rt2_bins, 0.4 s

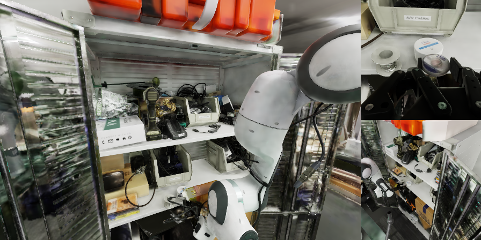R 658 134 52, 94 -10 -34, -10 -100 1, 46. Camera 162 450 545, 86 -46 -21, -47 -88 0

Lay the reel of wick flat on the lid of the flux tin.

0 128 128 128 127 129 128 235
